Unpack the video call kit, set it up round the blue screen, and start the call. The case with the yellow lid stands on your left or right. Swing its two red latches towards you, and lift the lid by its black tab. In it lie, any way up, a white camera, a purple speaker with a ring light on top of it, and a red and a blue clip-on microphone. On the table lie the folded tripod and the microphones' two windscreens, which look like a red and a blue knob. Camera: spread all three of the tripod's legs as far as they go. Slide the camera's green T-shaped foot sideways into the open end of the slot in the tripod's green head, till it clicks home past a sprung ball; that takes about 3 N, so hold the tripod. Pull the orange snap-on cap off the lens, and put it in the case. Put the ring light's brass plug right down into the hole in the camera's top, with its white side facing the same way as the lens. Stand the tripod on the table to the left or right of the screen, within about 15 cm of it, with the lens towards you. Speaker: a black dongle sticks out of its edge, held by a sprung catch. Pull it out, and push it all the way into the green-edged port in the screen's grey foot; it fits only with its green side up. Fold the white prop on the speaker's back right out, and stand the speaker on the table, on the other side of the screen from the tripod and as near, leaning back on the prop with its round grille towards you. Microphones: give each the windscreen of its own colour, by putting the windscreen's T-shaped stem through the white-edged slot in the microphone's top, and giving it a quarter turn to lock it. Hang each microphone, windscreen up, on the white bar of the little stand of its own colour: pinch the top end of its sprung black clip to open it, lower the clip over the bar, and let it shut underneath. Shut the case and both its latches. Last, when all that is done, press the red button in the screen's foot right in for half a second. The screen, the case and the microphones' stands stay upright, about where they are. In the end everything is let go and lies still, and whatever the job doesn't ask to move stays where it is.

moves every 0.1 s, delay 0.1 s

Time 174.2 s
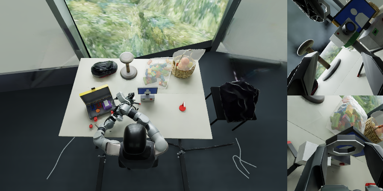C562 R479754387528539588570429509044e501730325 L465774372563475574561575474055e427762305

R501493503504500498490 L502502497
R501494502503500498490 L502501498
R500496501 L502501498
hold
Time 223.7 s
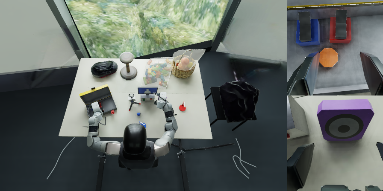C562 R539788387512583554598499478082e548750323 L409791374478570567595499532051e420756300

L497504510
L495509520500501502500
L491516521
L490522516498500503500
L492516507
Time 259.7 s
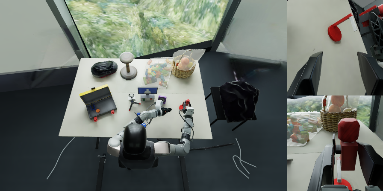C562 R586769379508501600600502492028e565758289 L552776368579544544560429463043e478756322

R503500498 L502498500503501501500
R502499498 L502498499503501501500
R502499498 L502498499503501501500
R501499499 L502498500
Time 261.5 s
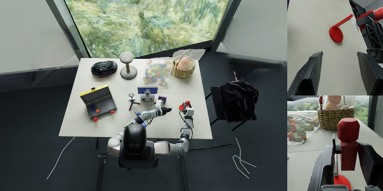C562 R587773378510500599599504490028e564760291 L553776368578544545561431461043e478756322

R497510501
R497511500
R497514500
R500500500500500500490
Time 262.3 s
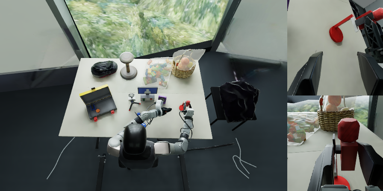C562 R587773379510497599599503490028e563761292 L553776368578544545561431461043e478756322

R498497500
R498492500
R498493501
R499496501
hold
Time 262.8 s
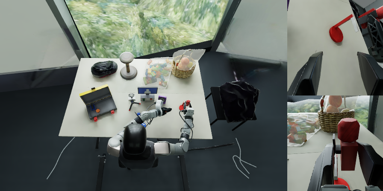C562 R587771379510498600600502490028e564760291 L553776368578544545561431461043e478756322

hold
hold
R498499500
R497498499497500501490
R497499499
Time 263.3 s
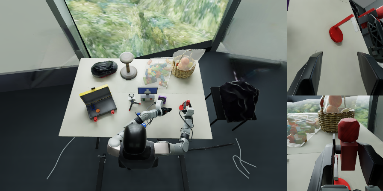C562 R587771379510498599599503490028e564760291 L553776368578544545561431461043e478756322

R498500499
hold
hold
hold
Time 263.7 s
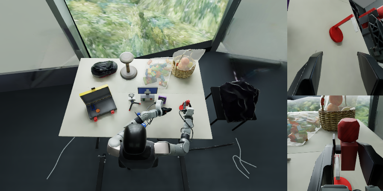C562 R586770379510500600599503490028e565759290 L553776368578544545561431461043e478756322

hold
R500504500
R500506500
R500509500500499501490
R499509500
R499510501
R498508500
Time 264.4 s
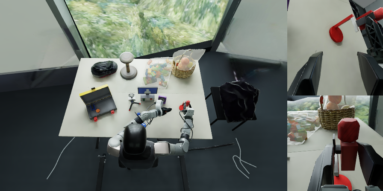C562 R587773378510500600599505490028e564760291 L553776368578544545561431461043e478756322

R498508500
R498510500
R498511500
R500500500500500500490
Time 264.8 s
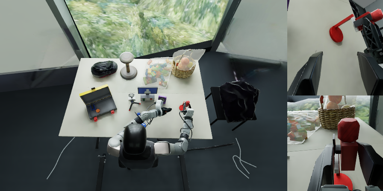C562 R587775378510500600599505490028e563761292 L553776368578544545561431461043e478756322

R500500500500500500490
hold
R500502500
R499503500
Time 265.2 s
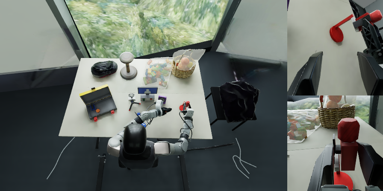C562 R587775378509500600599505491028e563761292 L553776368578544545561431461043e478756322

R499502500
R499505500
R498508501499501499490
R499506501
R498506501500500498490
R497508501500500497490
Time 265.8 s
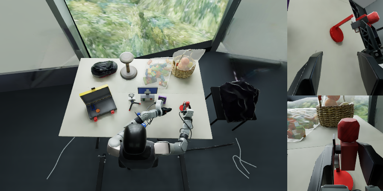C562 R587776378511500599599505489028e562762293 L553776368578544545561431461043e478756322

R497506501
R497505500
R498502500
R498502500
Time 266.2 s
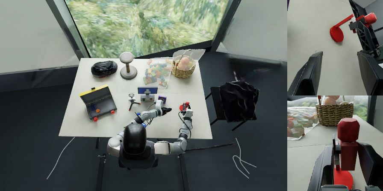C562 R587778378511500599599504489028e561762293 L553776368578544545561431461043e478756322

R498502500
R498502500
R497501501
R498501501
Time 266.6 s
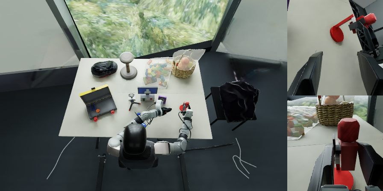C562 R587778378511500599599503489028e561763293 L553776368578544545561431461043e478756322

hold
hold
hold
hold
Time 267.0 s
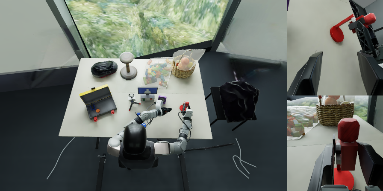C562 R587778379511500599599503489028e561763294 L553776368578544545561431461043e478756322

R500500500500500501532
R500500500500500501532
R500500500500500501526
R500500500500500500507
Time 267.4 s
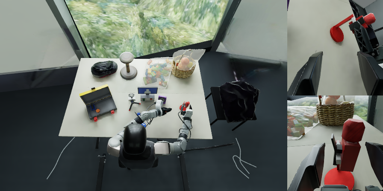C562 R587778379511500599599503489055e561763293 L553776368578544545561431461043e478756322

hold
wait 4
R500500492
R499500485
R498499475
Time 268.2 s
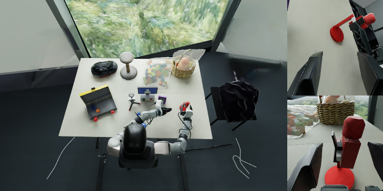C562 R586779377511501599599503489059e561763292 L553776368578544545561431461043e478756322

R498494471
R499492481 L484499500501497502500
R499490494 L469498500503494504500
R502493500 L448495498505490506500
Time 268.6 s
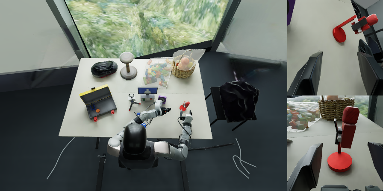C562 R585780368510502599599503490059e562763283 L549777369576545548564432463043e475758321

R503496500 L437493496506488508500
R504497499 L428492495506487510500
R504498499 L428491496506487510500
R503498499 L427493496505487510500
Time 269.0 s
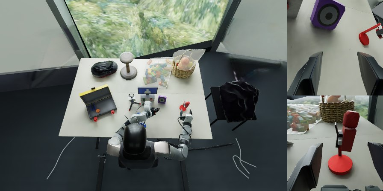C562 R585779369510500599599503490059e562762283 L525777370561550562577443470043e461767317

R502500499 L426496497504487510500
L424498498502487510500
L424500498501487510500
L423502498500486510500e466500478
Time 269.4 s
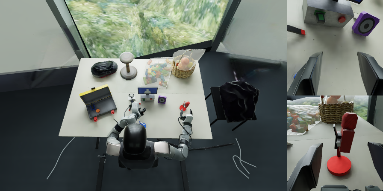C562 R585778369510500599599503490059e562762283 L498777370542554573588456482043e446770311

L424503498500486510500e468497477
L422504499499486511500
L419505500498486511500
L421507499497486510500
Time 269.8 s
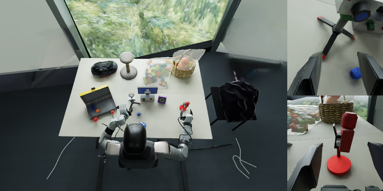C562 R585778369511500599599502489059e562762283 L470778370521559578595469498043e434768304

L421508499496486509500
L419510499495485509500
L418511499495485509500
L416512499494485509500
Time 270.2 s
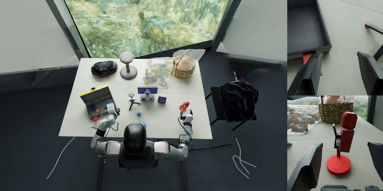C562 R585778369511500599599502489059e562762283 L444781370502564577597480514043e424762297

L413512499494485510500
L413514498493485510500e490485498
L412515497492484509500e492486503
L424514496493486508500
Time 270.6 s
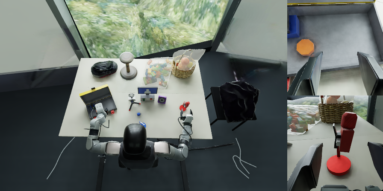C562 R585778368511500599599502489059e562762283 L418786371484568572595491529043e419756295

L435511494494488507500
L461508494496493505500
L476502495498496503500
L487499496499498502500
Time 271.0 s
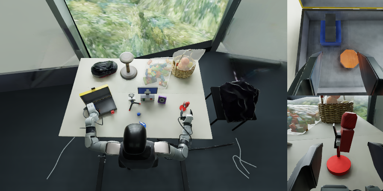C562 R585778368511500599599502489059e562762283 L401790371474571565592498539044e418753298

L489497497500498502500
L490496497500497503500
L490496497500497503500
L493497497
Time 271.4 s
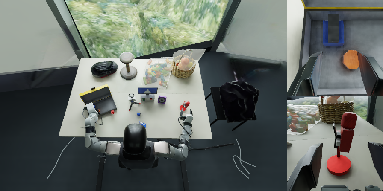C562 R585778368511500599599502489059e562762283 L400790371473571565592499540044e418753298

L496498498
L497499498
hold
hold
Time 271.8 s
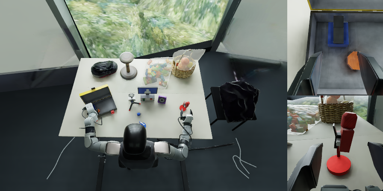C562 R585778368511500599599502489059e562762283 L398790370471571565591500541044e418753298

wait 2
L496508507
L493516514
L490520518
L490523515
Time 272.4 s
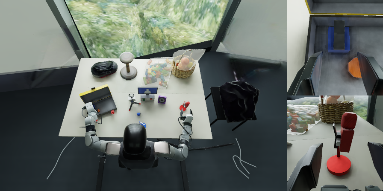C562 R585778368511500599599502489059e562762283 L397792373471570565591500541044e419753300

L493516508
L496510502
L500504500
L502502502
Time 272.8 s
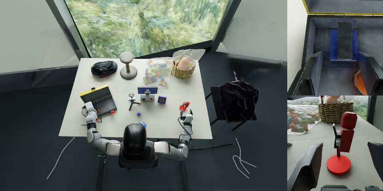C562 R585778368511500599599502489059e562762283 L394796376470570564591501542044e421753305

L503501502
L503501502
L503500502
L502500502
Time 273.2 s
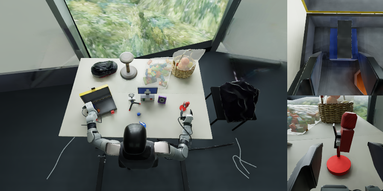C562 R585778368511500599599502489059e562762283 L394797376470571564591501542044e421753305

hold
hold
hold
hold
L500500500500500500460
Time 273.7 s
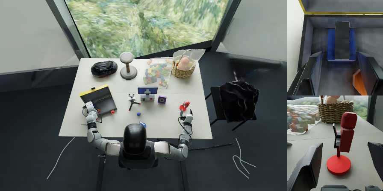C562 R585778368511500599599502489059e562762283 L395797376470571564591501541044e421753305

L500500500500500500460
L500500500500500500467
L500500500500500500467
L500500500500500500467
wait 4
L500492500
L500484500
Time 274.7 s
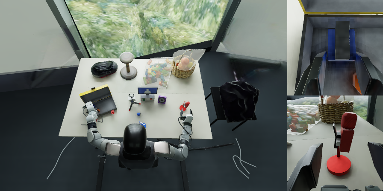C562 R585778368511500599599502489059e562762283 L395797376470571564591501541033e421753305

L501474500
L501466501
L502476501
L503488501
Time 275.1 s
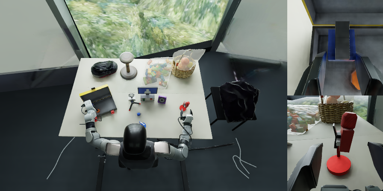C562 R585778368511500599599502489059e562762283 L394789376470571564591502541033e419750305

L502496500
L501497500
L500497501
L500497500
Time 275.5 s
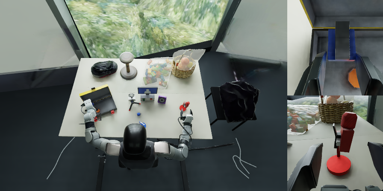C562 R585778368511500599599502489059e562762283 L395787376470571564591501541033e419750305

hold
hold
hold
hold
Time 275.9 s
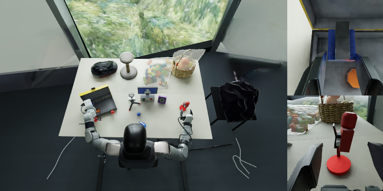C562 R585778368511500599599502489059e562762282 L395787377471570565591501541034e419750304

hold
R486496500500499501492 L514497499505505501490
R473493499500498501492 L528493499511509501490
R449488499500494502495 L551483502520516501490
R435484500500492503500 L567473506527521500490
R425481500500488504500 L575468506530523500490
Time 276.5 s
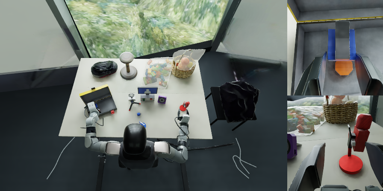C562 R576776368509501600599505491052e562762278 L406787374478563575596498529034e418754296

R424480499500485505500 L574465505531523501490
R424482498499481506500 L573465504531523502490
R424483497498479508500 L573469501530524502490
R424484496498475510500 L575473499529524502490
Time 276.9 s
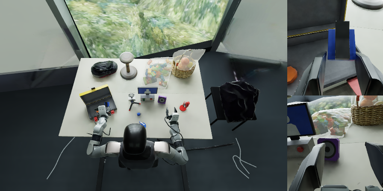C562 R550770368491500600599512509052e562762277 L431778375503533594600491500034e422762286

R424484495498473512500 L575475497529524503490
R424485494497469513500 L576477495529524503490
R424485493497467514500e499501529 L577478494528524503490
R424487492496463516500 L577480493528524503490
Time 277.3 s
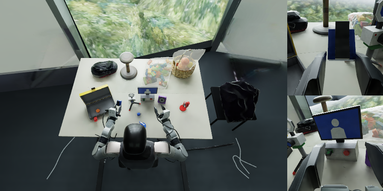C562 R524763368460497592588525540052e562762283 L457769374529500596596497471034e428769286

R425488491496460517500 L578481492527524503490
R439493493495465515500 L566486491523521503490
R451496493495470512500 L555490491518517503490
R472500495496482507500 L534496493510511502490
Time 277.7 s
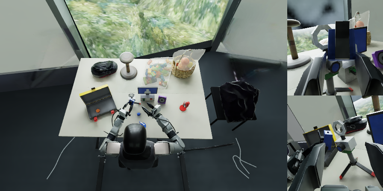C562 R500757367426487566557540572052e559764296 L480762373552474581585512449034e437774292

R487502497497492503500 L519499494504506501490
R496501497498497501500 L509501495501503500490e507503499
R497498498 L508500496e507503498
R497498498 L506499497
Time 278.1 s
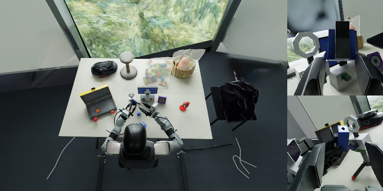C562 R496758367420486559548544576052e557764300 L485761372558470576582516445034e439775295

R498498499 L506500498
R498498499 L506500498
R498498499 L504500498
L503500499
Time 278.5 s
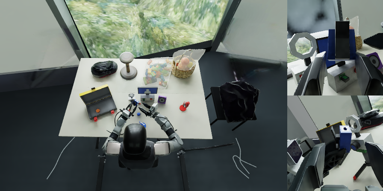C562 R495757366420486558547545576052e557764300 L486761371558470575581516444034e440775294

L502499499
hold
hold
hold
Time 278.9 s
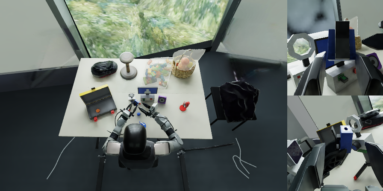C562 R495757366419486557547545576052e557764300 L487761371559469575581516443034e441775294

hold
R490499506500501501500
R480498511499501501500
R477500515
R481503515
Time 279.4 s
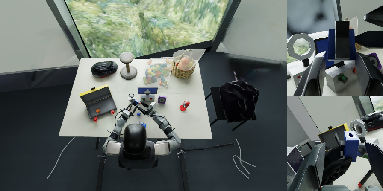C562 R490755368420483557545546576052e554765303 L487761371559469575581516443034e441775294

R489504510
R496505505
R500504502
R500502501
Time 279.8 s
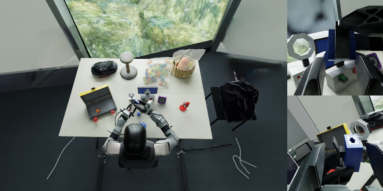C562 R486755371420485558546547576052e551765306 L487761371559469575581516443034e441775294

R500502501
hold
hold
hold
hold
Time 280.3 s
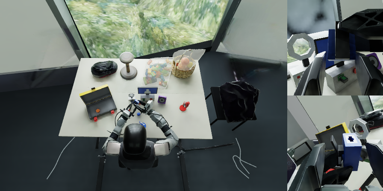C562 R486756372420485558547546575052e551765306 L487761371559469575581516443034e441775294

hold
R500500500500500501460
R500500500500500501460
R501499500500500500462
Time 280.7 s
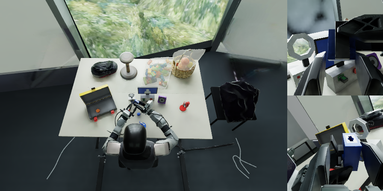C562 R486756372420485559547546575033e551765306 L487761371559469575581516443034e441775294

R499499498500499500472
R499499498500499500472
R499499498500499500472
hold
hold
